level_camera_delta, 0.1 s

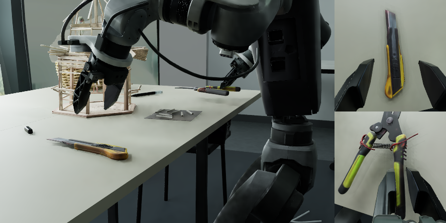R 175 159 1268, -68 73 -1, 25 25 94, 14. L -130 119 693, -39 87 31, 64 2 77, 59. Camera 199, 0 18 98, 100 0 0

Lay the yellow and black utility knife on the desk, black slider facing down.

R498504500500500500486 L502503498500499500501
